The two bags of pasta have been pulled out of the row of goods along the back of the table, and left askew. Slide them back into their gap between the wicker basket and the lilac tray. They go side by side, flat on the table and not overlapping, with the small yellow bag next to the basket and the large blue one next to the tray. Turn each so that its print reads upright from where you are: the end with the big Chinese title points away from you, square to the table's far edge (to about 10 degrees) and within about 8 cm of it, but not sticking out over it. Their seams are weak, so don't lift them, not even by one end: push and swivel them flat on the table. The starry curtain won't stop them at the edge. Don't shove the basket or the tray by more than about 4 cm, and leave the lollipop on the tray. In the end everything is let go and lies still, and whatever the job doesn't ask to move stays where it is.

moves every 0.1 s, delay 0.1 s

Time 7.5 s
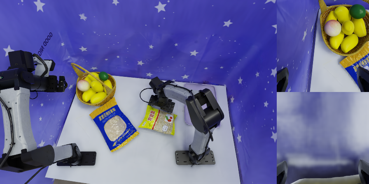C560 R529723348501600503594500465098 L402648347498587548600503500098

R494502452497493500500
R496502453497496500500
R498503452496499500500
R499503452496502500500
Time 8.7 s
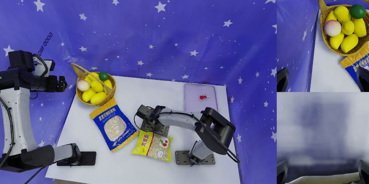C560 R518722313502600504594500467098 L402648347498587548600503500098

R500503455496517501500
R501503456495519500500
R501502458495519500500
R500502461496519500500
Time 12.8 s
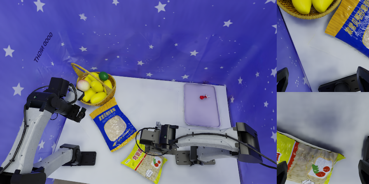C560 R521706286497600500600503493098 L419677324500597524591510459098

R513508484500481497500 L518528480494514504500
R512508485500481497500 L516527480494513503500
R513508485501481496500 L516527480494512502500
R513509485501481496500 L517528480494512502500
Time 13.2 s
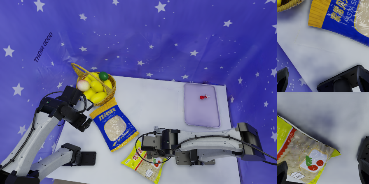C560 R522705282497600500599503512098 L425687317499599516582509443098

R513509486501482496500 L517527480494512502500
R513508486501482497500 L517527479494512501500
R513508486501481497500 L518528479494512500500
R513508487501482496500 L518527479493511500500
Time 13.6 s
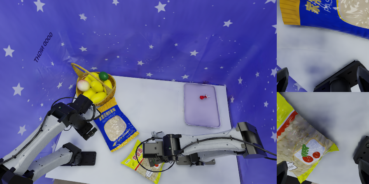C560 R524705277497600499595503530098 L430696310498600508571507430098

R514509486501480496500 L519528478493511499500
R514509484501478496500 L520529477492511499500
R513508488501482496500 L515521481493508499500
R513508487501481497500 L508511488495503499500
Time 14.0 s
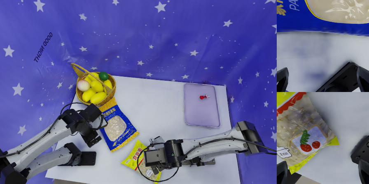C560 R525706272497600499588503548098 L435705304499600503560504420098

R514508485501478497500 L504504494497500498500
R515508482502475497495 L503502496
R515508483502474497495 L503502497
R513509489502482496500 L503502497
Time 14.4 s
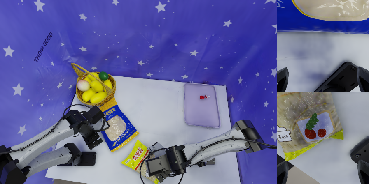C560 R527705266497600499574503567095 L436707302498600500559501419098

R512509492502484496500 L503502498
R512509492502484497500 L502501498
R512509491502484497500 L502501499
R511509494502488496500
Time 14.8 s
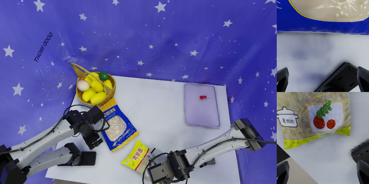C560 R528705262497600498562503579094 L437707302499600499559500420098

R510509495502489497500
R510509494502488497500
R510509493502487497500
R510509493502487497500
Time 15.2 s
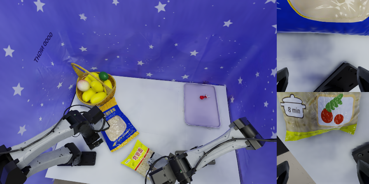C560 R529705260497600498552503585094 L437707302500600499560500420098

R509509496502490497500
R508509498503494496500
R507509500503497496500
R506509501502498497500
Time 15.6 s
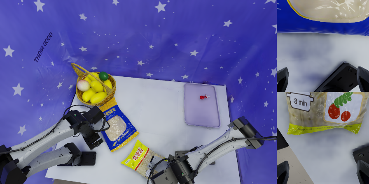C560 R530705258497600498545503589094 L437707302500600499559500420098

R506508501502498497500
R506508501502498497500
R506508501502498497500
R504506501502499498500
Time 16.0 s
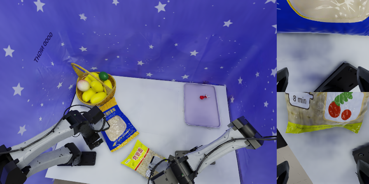C560 R531706258499600499544502590094 L437707302500600499559500420098

R502503501
hold
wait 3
L501503500
L501507500
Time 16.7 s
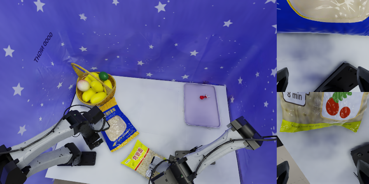C560 R532707258500600500543499590094 L437708302500600499559500419098

L502519500
L502529501
L500532499
L499529498
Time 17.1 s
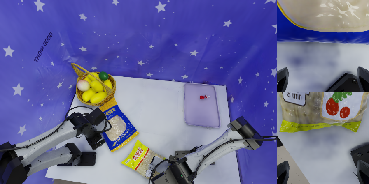C560 R532707258500600500543499590094 L439715303501600501559500419098

L501521500
L503514502
L505507504
L507502505
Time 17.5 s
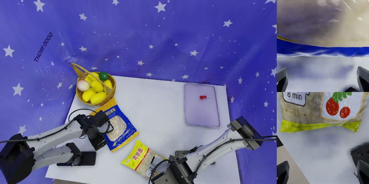C560 R532707258500600500543499590094 L439722303500600499559500419098

L512500510
L519497516
L526494522502498499500
L531492524503497498500
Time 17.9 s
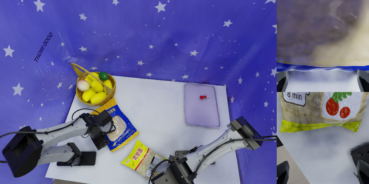C560 R532707258500600500543499590094 L442724304497600496559499419098

L535492527504494497500
L540492532504493496500
L541492534504493496500
L541492535504493496500
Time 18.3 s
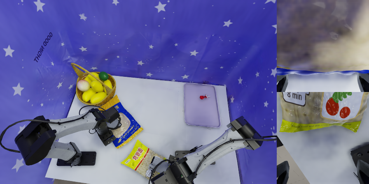C560 R532707258500600500543499590094 L449724309495600495562500422098

L540492535504496496500
L539492536504498495500
L538492537504501496500
L537493537504503496500
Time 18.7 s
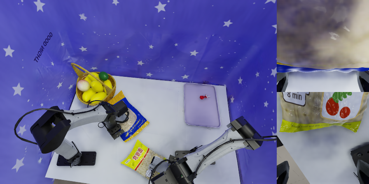C560 R532707258500600500543499590094 L459724317495600496565500424098

L536494537504506496500
L535494537503509496500
L534495537503513497500
L534495538503516497500
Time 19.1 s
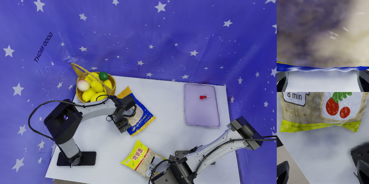C560 R532707258500600500543499590094 L469724326496600496562500422098

L534496537503518497500
L534496537502520496500
L534497535502521497500
L535497533502521497500
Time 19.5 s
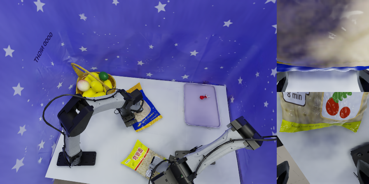C560 R532707258500600500543499590094 L478724335496600497549500413098

L537497531502521497500
L538497530502522496500
L540497527502522496500
L542498523501523497500
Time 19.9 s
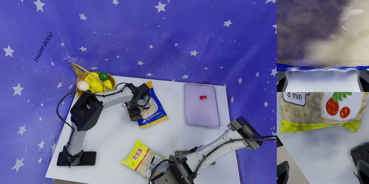C560 R532707258500600500543499590094 L488724343496600498533499406098

L544498520501523497500
L545499517501524496500
L544499514501523496500
L542500511500522496500
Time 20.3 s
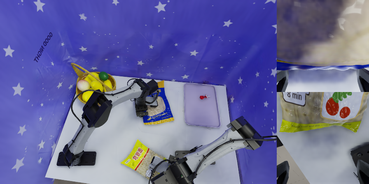C560 R532707258500600500543499590094 L499723349495600499514499401098

L536500507500519497500
L531501504500516496500
L517502501499512497500
L505502499499508497500
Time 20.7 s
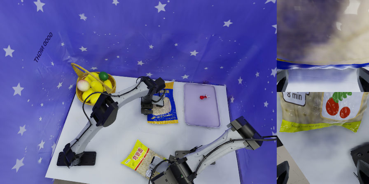C560 R532707258500600500543499590094 L507723352496600500499500400098

L493499499498506497500
L484495498498505498500
L481479498497504498500
L483461501498503497500
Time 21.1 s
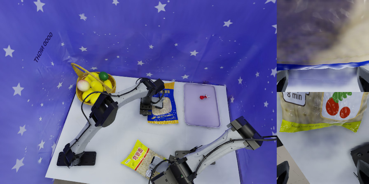C560 R532707258500600500543499590094 L506724351496600500494499400098

L486446506500501496500
L490436509502501495500
L499447512504501493500
L503462512505501492500
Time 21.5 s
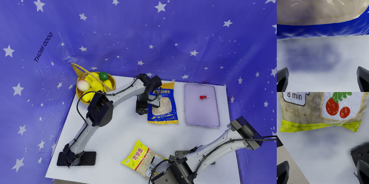C560 R532707258500600500543499590094 L500714350493600496493495400098

L501475509503500494500
L500481508502500495500
L500481508502500495500
L499481509503500496500
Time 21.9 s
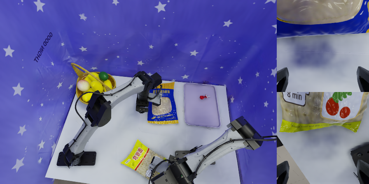C560 R532707258500600500543499590094 L501711350495600497492497400098

L499482507503500496500
L501485505502500497500
L501491502
hold
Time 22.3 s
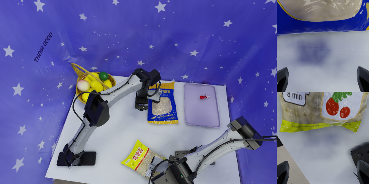C560 R532707258500600500543499590094 L501706352499600499492499400098

L499503499
L499503499
L499503499
L499503499
L499503499
L499503499
L499503499
L499503499
L499503499
L499503499
L499503499
L499503499
L499503499
L499502500
hold
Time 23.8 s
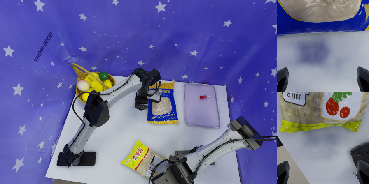C560 R532707258500600500543499590094 L501706352499600499492499400098

hold
L496506504500507500500
L492510509500515500500
L487518513500522500500
L487522516501526499500
L488527513500529500500
